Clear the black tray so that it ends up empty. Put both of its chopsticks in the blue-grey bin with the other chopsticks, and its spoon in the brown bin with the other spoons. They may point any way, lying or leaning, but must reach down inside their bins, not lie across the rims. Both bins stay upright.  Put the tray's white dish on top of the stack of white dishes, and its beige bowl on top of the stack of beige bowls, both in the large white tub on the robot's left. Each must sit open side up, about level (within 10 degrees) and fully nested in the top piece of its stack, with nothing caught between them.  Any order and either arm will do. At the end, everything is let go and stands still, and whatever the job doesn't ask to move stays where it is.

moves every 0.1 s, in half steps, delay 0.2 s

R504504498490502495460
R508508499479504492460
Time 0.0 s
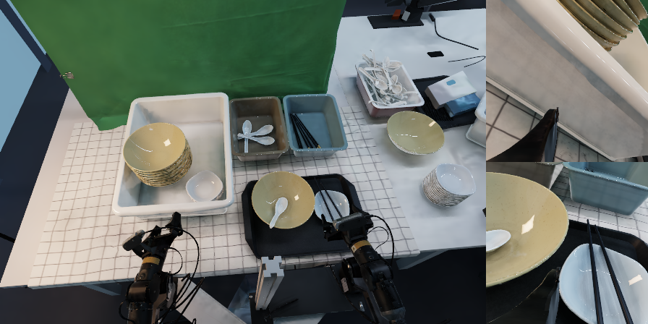C558 R572719340482541589595485526100 L435714331504530595573434518100

R514514499461506487467
R516512501451508486486
R514514505445506487495
R513516509441504491500
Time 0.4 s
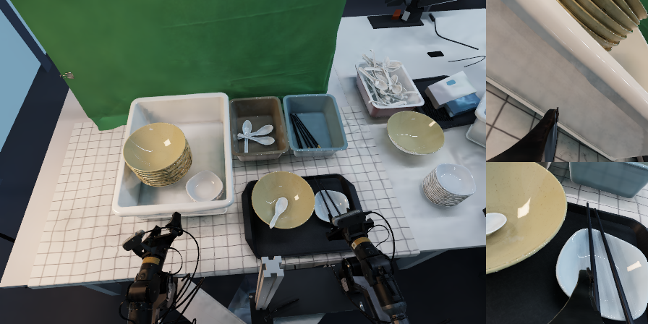C558 R573721340486555583595484526056 L435714331504530595573434518100

R511520515440500497500
R508520521439498505500
R500518522451494510500
R498516522461496511500
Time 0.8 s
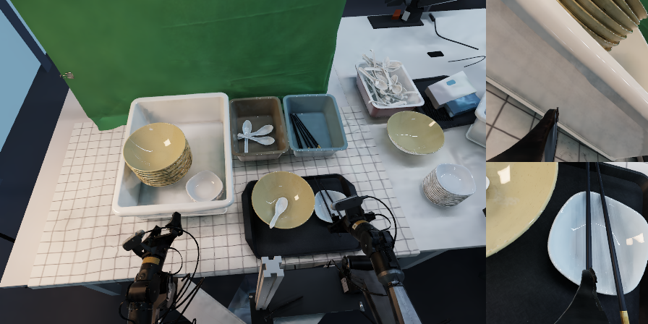C558 R576724341493580560595488528054 L435714331504530595573434518100

R501510514477498508500
R499504508490498505500
hold
hold
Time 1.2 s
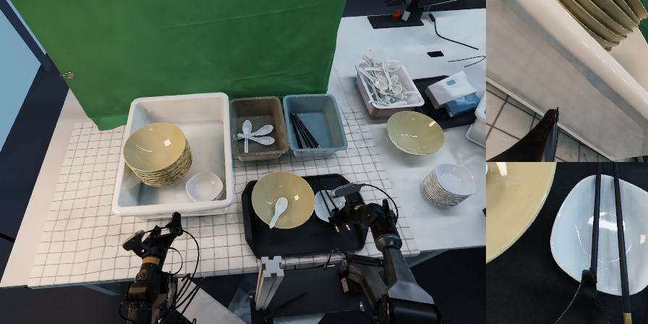C558 R576726343488590542595499531054 L435714331504530595573434518100

hold
hold
hold
hold
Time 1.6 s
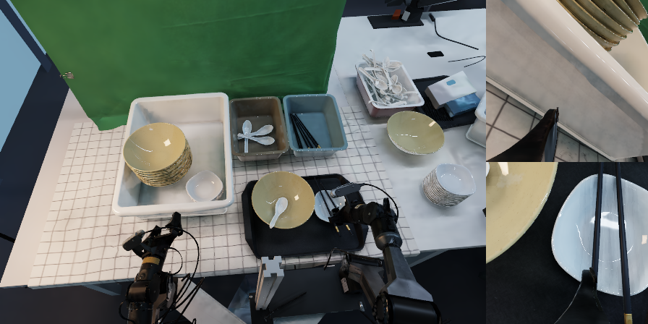C558 R576726344487590541595499532054 L435714331504530595573434518100

hold
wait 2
R497522518
R493540532500502500500
R493548540
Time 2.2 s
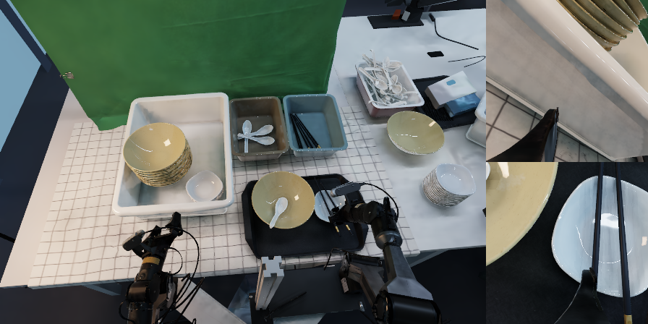C558 R576727344486590541595500532054 L435714331504530595573434518100

R496536526
R496532520
R495532514
R495532514
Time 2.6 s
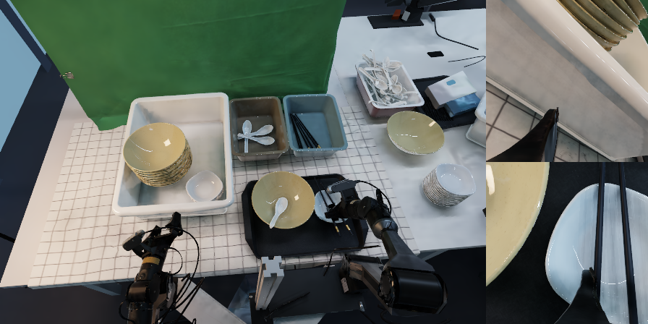C558 R575733349486591540595501531054 L435714331504530595573434518100

R497528510
R497524508
R498520506
R498520506
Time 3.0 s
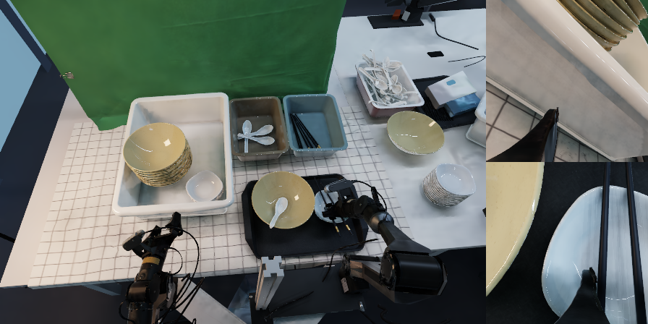C558 R575737352486591540595501530054 L435714331504530595573434518100

R498520504
R498520502
R498516500
R498510496
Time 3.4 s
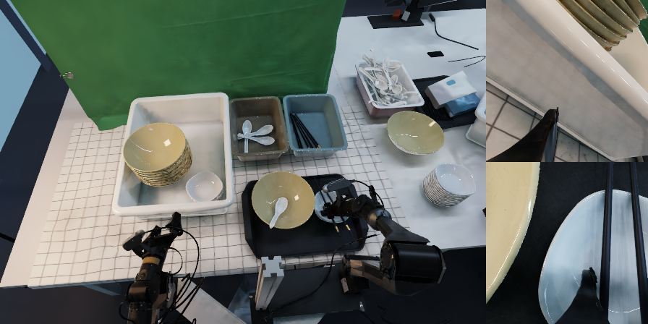C558 R574740354486590540595501530054 L435714331504530595573434518100

R500506496
R500506494
R500506494
R500506494
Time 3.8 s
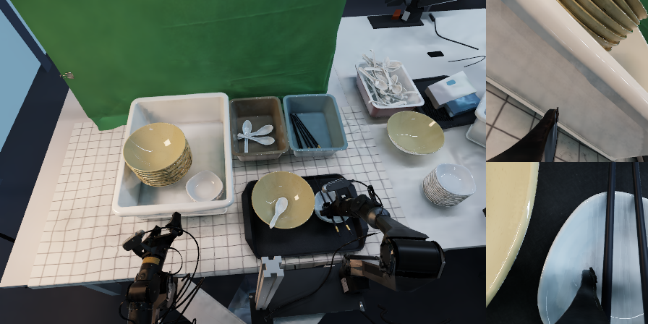C558 R574740354486590540595501531054 L435714331504530595573434518100

R500504494
R500502496
hold
hold
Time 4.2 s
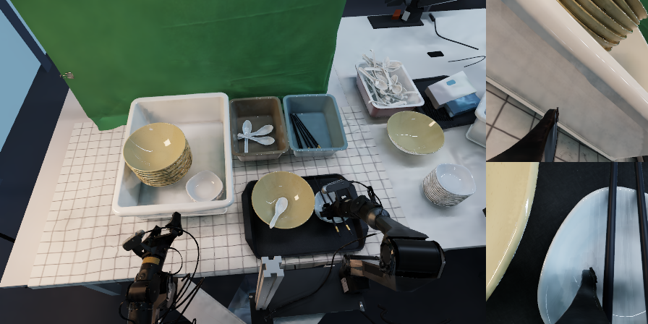C558 R574741353486591540595501531054 L435714331504530595573434518100

hold
R500500500500502500460
R500500500500502500460
R500500500500502500461
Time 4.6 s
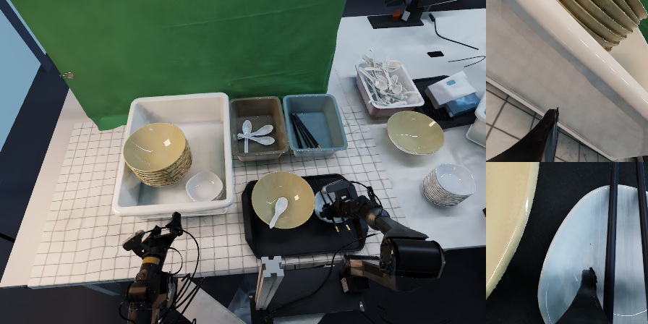C558 R574741353486591540595501531047 L435714331504530595573434518100

R500500500500500500480
R500500500500500500490
R500500500500500500490
R500500500500500500490
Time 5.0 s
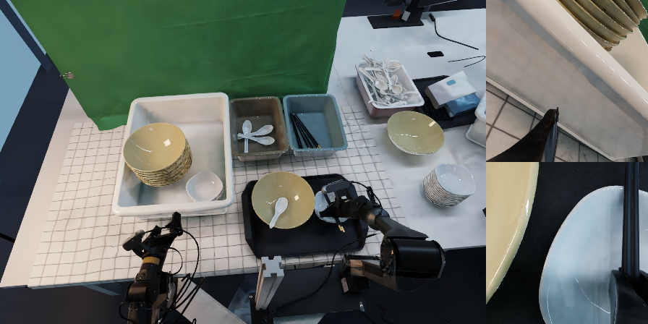C558 R574741353486591540595501530011 L435714331504530595573434518100

R500454500
R500408500
R502374500
R504364498
R502408496
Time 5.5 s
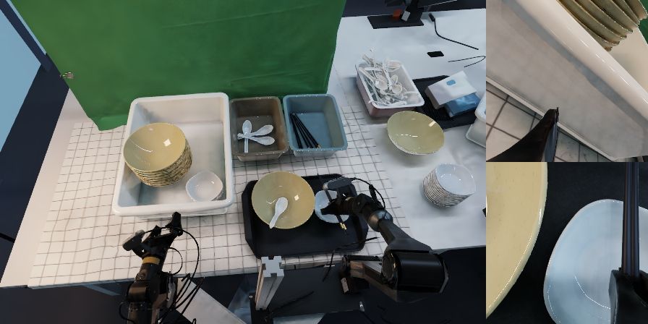C558 R574733354486590541595501530011 L435714331504530595573434518100

R502450496
R502484496
R500490500
R502490502
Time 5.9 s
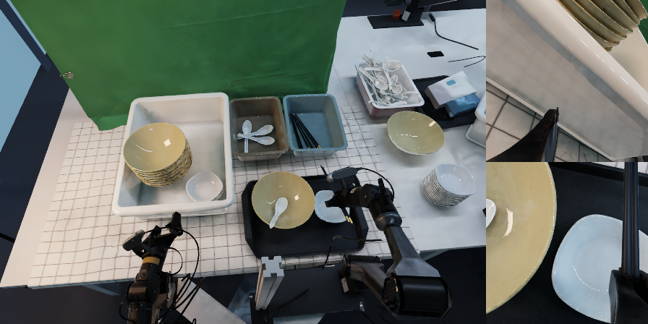C558 R574720353486591540595501531011 L435714331504530595573434518100

R502490504
R502490504
R500494502
hold
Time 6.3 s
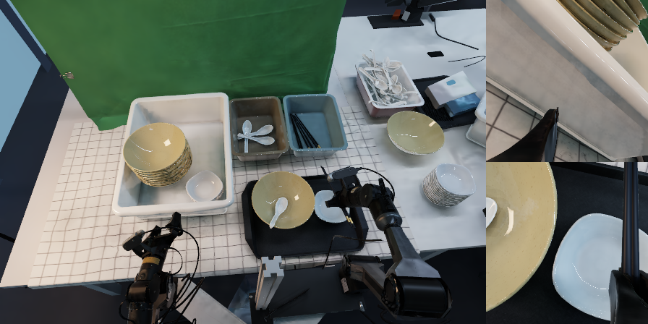C558 R574719353486591540595501531011 L435714331504530595573434518100

hold
hold
hold
R498500528
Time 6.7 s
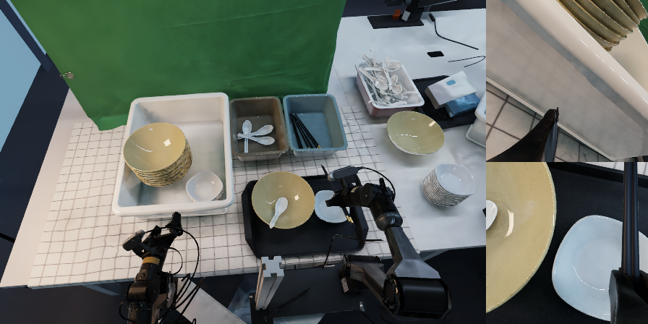C558 R574719353487591540595501530011 L435714331504530595573434518100

R495498556
R492496602504498500490
R489498636
R486498653506496500490
R483498659506496500490
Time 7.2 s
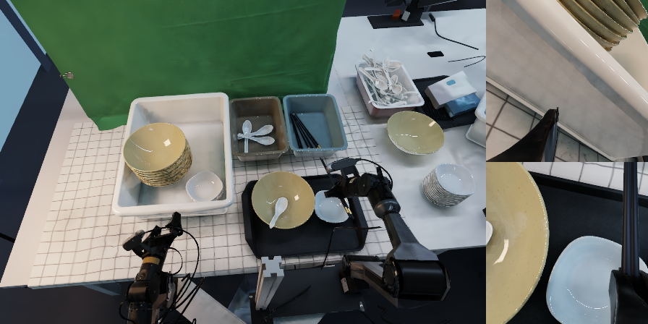C558 R573718363487591540595501531011 L435714331504530595573434518100

R483500657506496500490
R483502657506496500490
R483500655506496500490
R482502653
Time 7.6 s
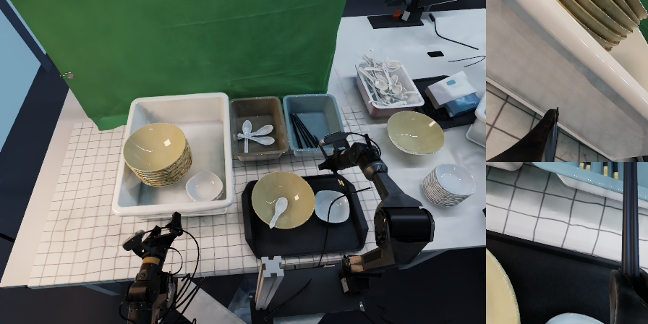C558 R572718389486590541594500533011 L435714331504530595573434518100

R482504649502496502490
R482506647
R482508643500496500490
R483510639
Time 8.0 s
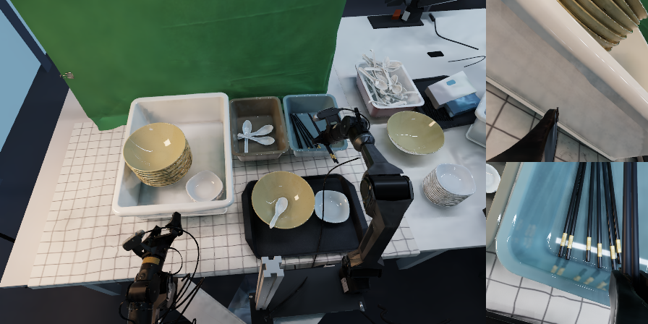C558 R569717416484588544594499534011 L435714331504530595573434518100

R485548615496496500490
R487586589494496500490
R490610547492496499490
R492612519490498499490
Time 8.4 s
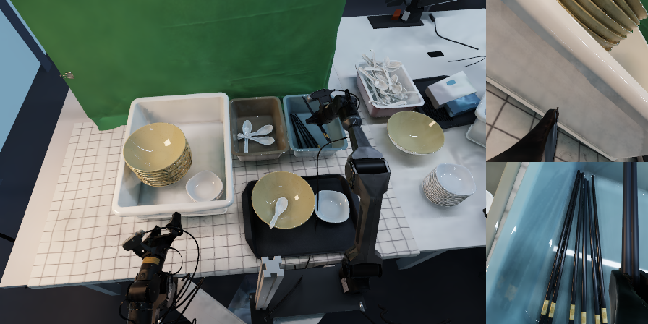C558 R567720439484588545593499536011 L435714331504530595573434518100

R494588505494498500490
R494566504
R494548504
R494538502500498500490
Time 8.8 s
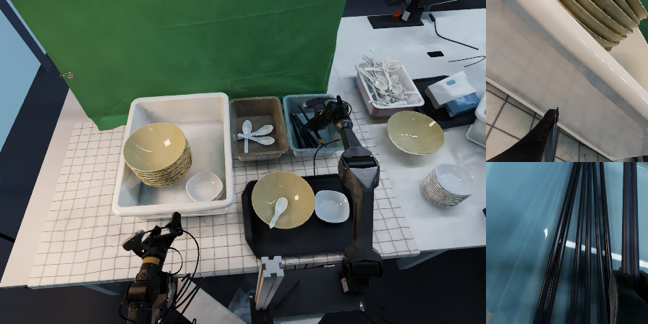C558 R567737442484591539593501536011 L435714331504530595573434518100

R492524501
R492516501
R492512501
R492510501
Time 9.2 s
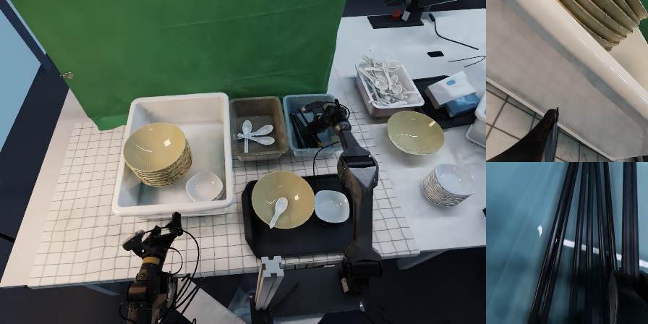C558 R567741442485591539593500536011 L435714331504530595573434518100

R492508501
R492506501
R494506502
R494506500
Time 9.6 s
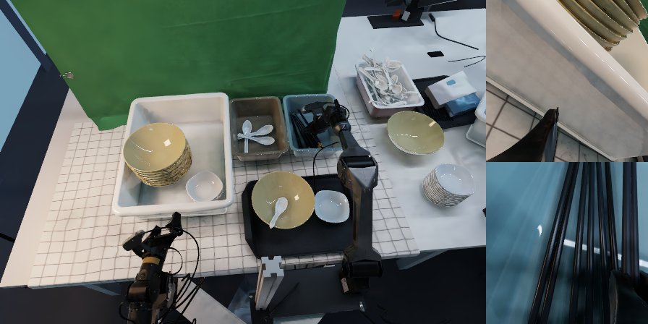C558 R567742442485591539593500536011 L435714331504530595573434518100

R496504498
hold
hold
hold
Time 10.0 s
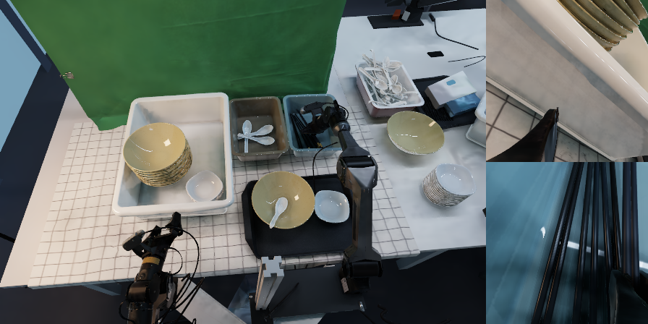C558 R566743442484591539593500537011 L435714331504530595573434518100

hold
R502498500500500500524
R502498500500500500524
R500498500500500500519
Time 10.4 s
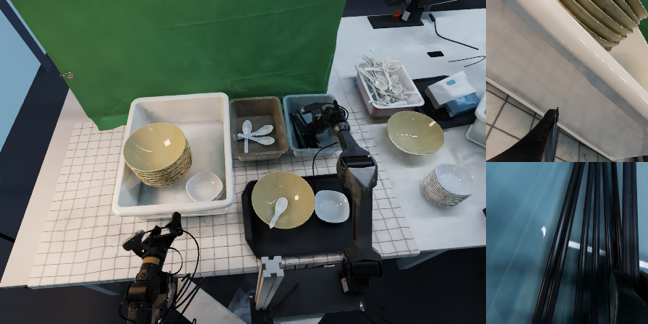C558 R566743442484591539593501537013 L435714331504530595573434518100

hold
hold
hold
hold
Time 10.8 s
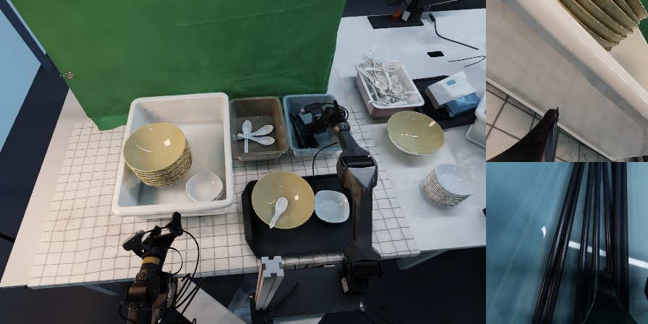C558 R566743442484591539593501537034 L435714331504530595573434518100

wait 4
R505474490498502500500
R510448481498504500500
R511408459496508500500
R515380441496512500500
R503388410492520499500
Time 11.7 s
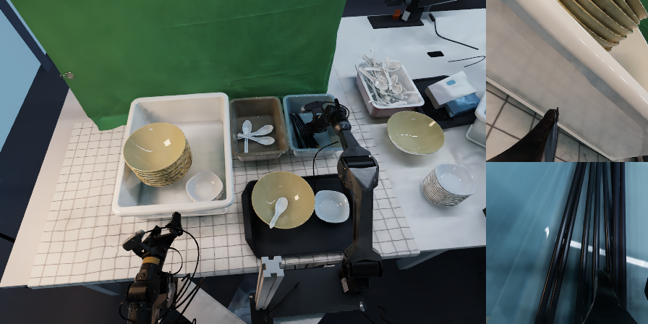C558 R566738441484591539593501537034 L435714331504530595573434518100

R489406387490526499500
R467450369486530499500
R447480361486530497500
R437502360486530497500
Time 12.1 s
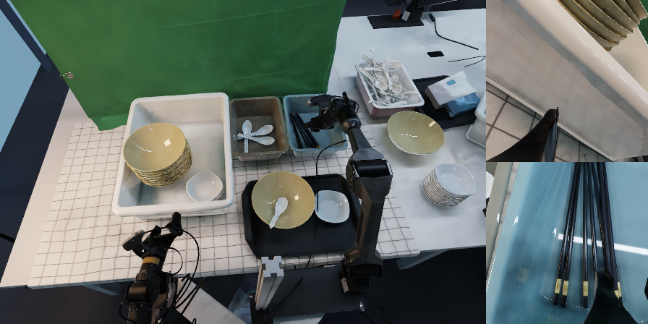C558 R565719427487592538597503526034 L435714331504530595573434518100

R437506366488532497500
R438506369490532499500
R440504369492532499500
R440504369492534497500
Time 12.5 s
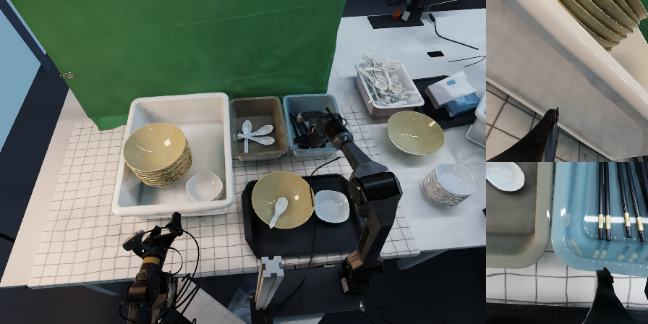C558 R554718403494595531599503510034 L435714331504530595573434518100

R440506369492534497500
R441508367490534497500
R443508363488534497500
R445508361488534497500
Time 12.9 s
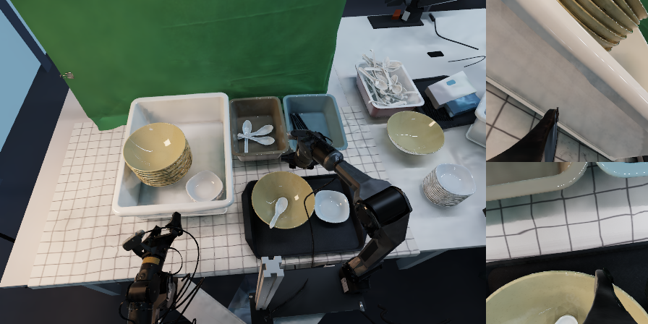C558 R542718381499596527600503493034 L435714331504530595573434518100

R445508361488534495500
R447510363488534495500
R447510363488534495500
R459508386490530495500
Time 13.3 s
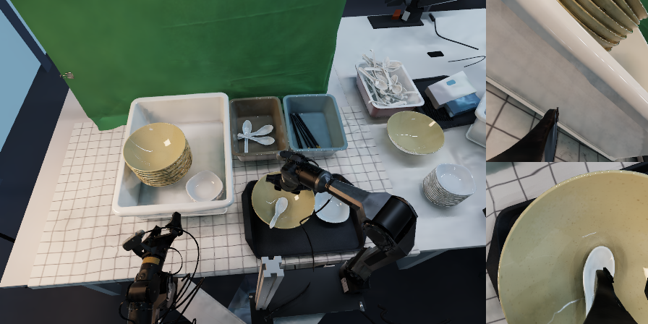C558 R530718358502598521597503476034 L435714331504530595573434518100

R471506409493524493500
R488504447495516494500
R500504476496510496500
R505504492498506496500
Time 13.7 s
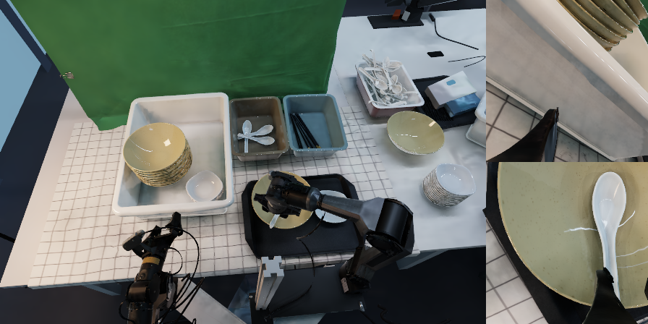C558 R522719340506598516593501463034 L435714331504530595573434518100

R504504498
R504504498
R506504498
R504504500
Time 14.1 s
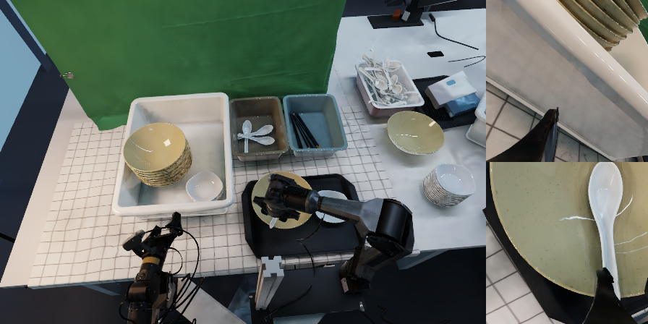C558 R522719338506599516592500460034 L435714331504530595573434518100

hold
hold
hold
hold
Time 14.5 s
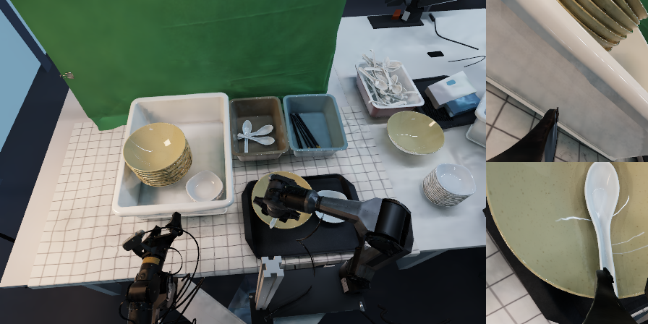C558 R522719338508599515591499459034 L435714331504530595573434518100

hold
R500522504
R498540506
R495550508
R496538506
R497532508
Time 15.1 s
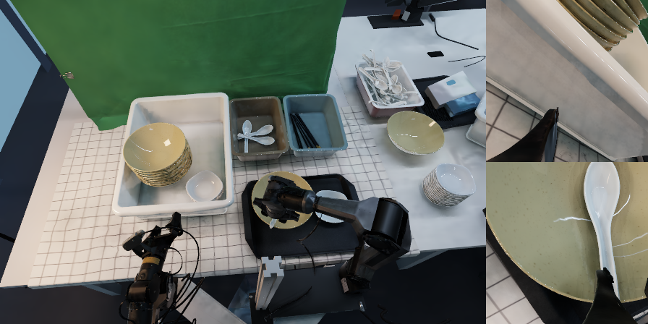C558 R522722338509599514591497459034 L435714331504530595573434518100

R501530508
R503532508
R505528506
R504524506
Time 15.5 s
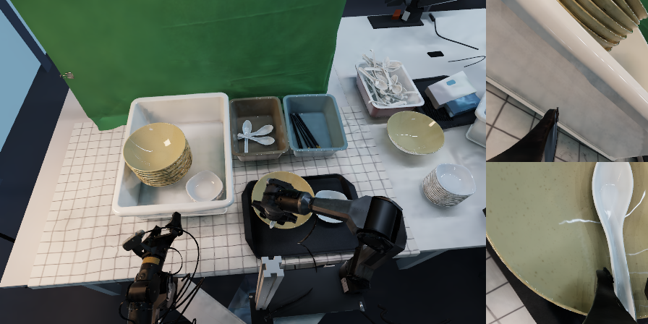C558 R521727339509599514591498460034 L435714331504530595573434518100

R504524506
R503524508
R505522506
R505516506
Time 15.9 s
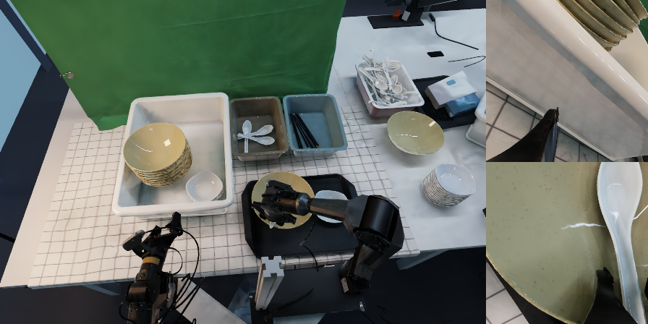C558 R521731339508599514592498460034 L435714331504530595573434518100

R504510504
R504508504
R504506502
R504506502
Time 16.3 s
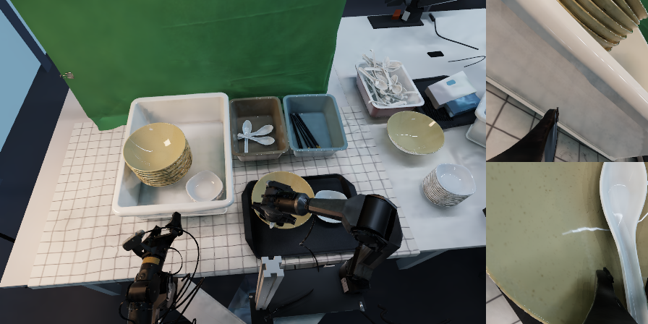C558 R521732340508599515591498460034 L435714331504530595573434518100

R506506502
R504504502
hold
hold
hold
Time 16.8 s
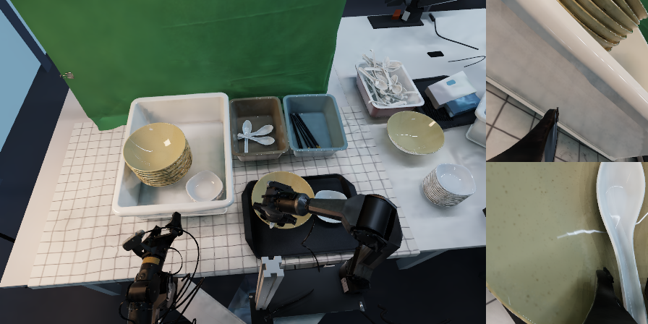C558 R522733340509599515591498460034 L435714331504530595573434518100

hold
hold
hold
R500500500500498500467
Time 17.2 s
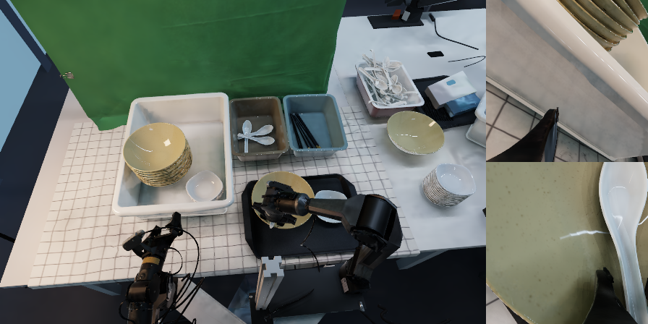C558 R522733340508599515592499460034 L435714331504530595573434518100

R500500500500498500467
R500500500500498500480
R500500500500500500488
R500500500500500500488
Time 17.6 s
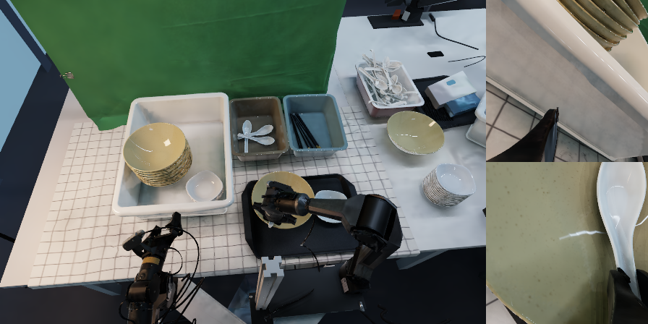C558 R522733340508599515592498460013 L435714331504530595573434518100

R500500500500500500488
R500464504508500501490
R499430508516500503490
R499410514526500504490
R495404518534502505490
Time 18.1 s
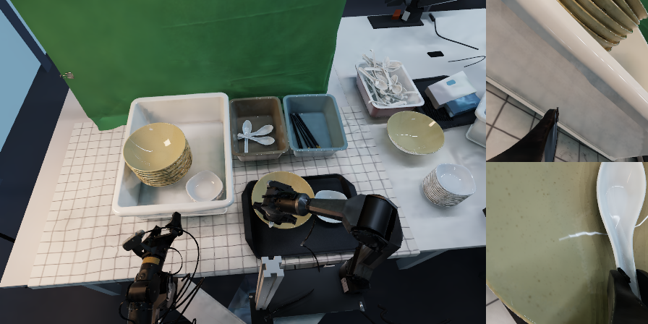C558 R522732341508598517592499460013 L435714331504530595573434518100

R496410520538504505490
R496412522540504505490
R499438516528504504490
R497462508516502503490
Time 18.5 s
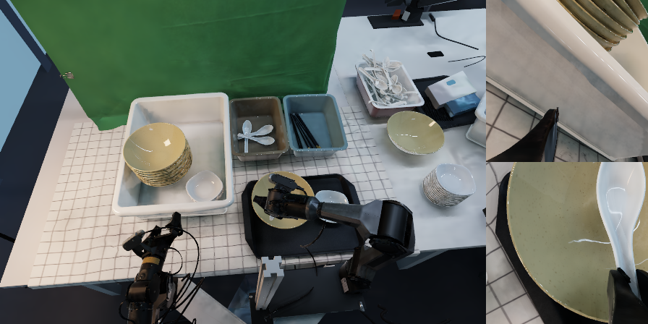C558 R522718343506594534592508461013 L435714331504530595573434518100

R498480502506502502490
R498486500
R498488500
R498488500
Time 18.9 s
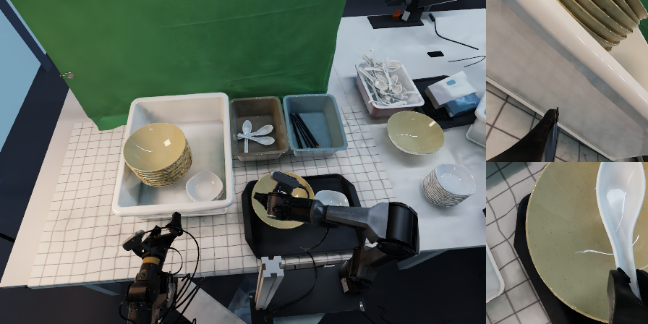C558 R522714345506591542591513460013 L435714331504530595573434518100

R498490500
R498492500
R498496500
hold
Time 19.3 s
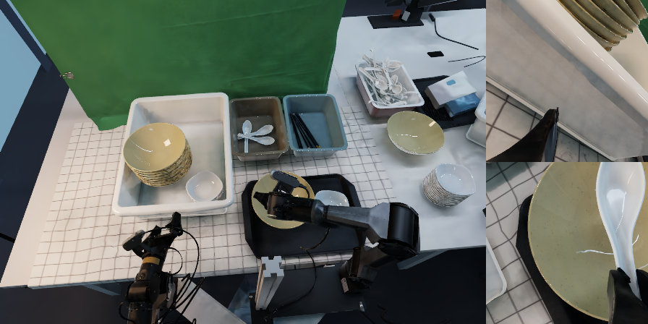C558 R522712345505591542591513460013 L435714331504530595573434518100

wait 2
R496500530502498502490
R491500557
R483500605505498506490
R477504641507494507490
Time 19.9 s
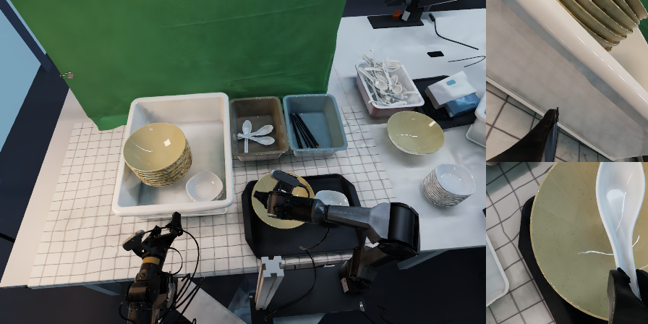C558 R522711346505590542590514460013 L435714331504530595573434518100

R473506658507494509490
R473506664507492509490
R473506664507492509490
R473508660507492511490
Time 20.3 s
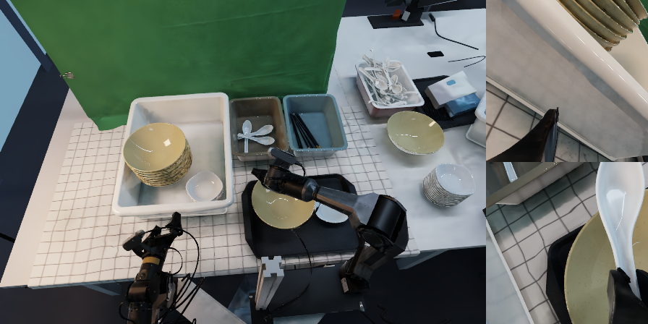C558 R519711368502589546590519460013 L435714331504530595573434518100

R471508660507492511490
R471508660507494511490
R471510660505494510490
R473512660505494512490
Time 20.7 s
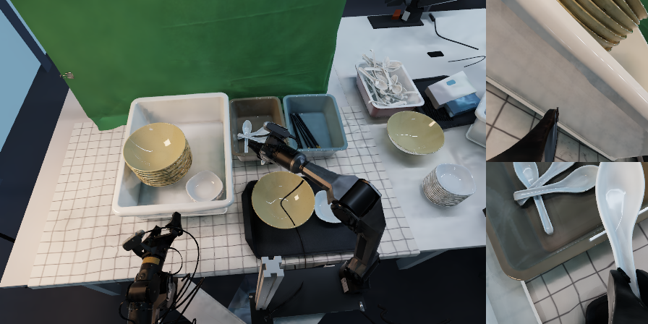C558 R515712395497587550590524463013 L435714331504530595573434518100

R478546645501494508490
R484580627496494504490
R489602581490496499490
R494610544486496497490
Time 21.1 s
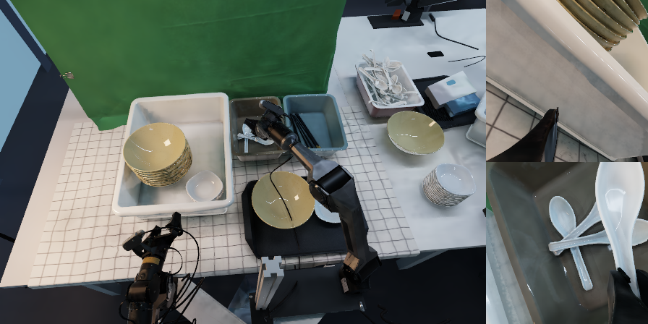C558 R511715422491585553589530466013 L435714331504530595573434518100

R497592516488498499490
R496572506492498499490
R498548506
R498534506498498502490
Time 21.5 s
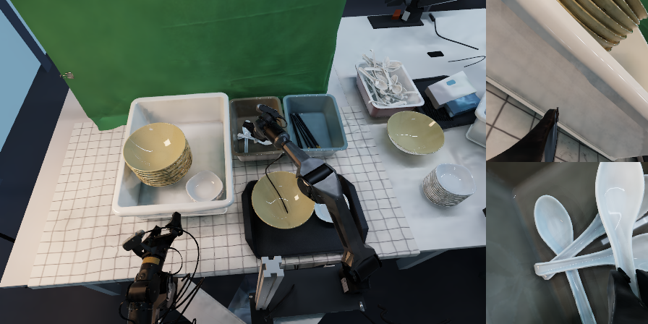C558 R510732428493588546590525464013 L435714331504530595573434518100

R498524506
R500518504
R500512504
R500506506
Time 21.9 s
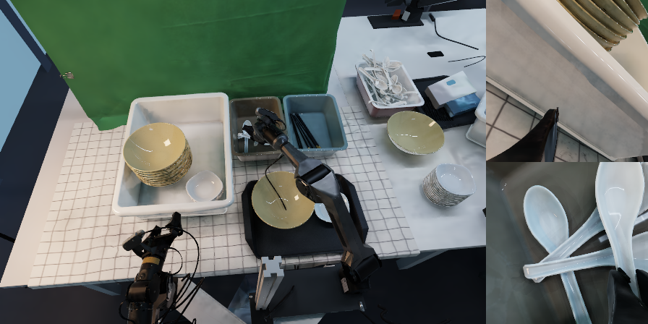C558 R510736428494589545590524464013 L435714331504530595573434518100

R498506506
R498506506
R500506504
R500504504
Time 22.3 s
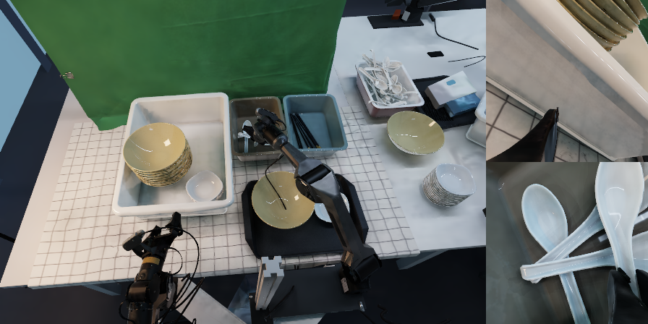C558 R510737429494589545590524464013 L435714331504530595573434518100

hold
hold
hold
hold
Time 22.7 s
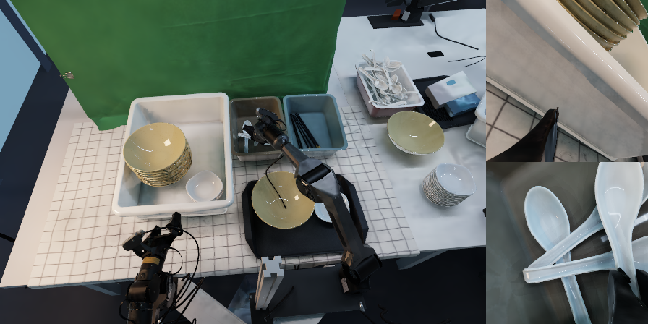C558 R510737429492589545590526465013 L435714331504530595573434518100

R500502498500500500515
R500502498500500500515
R500502498500500500512
hold
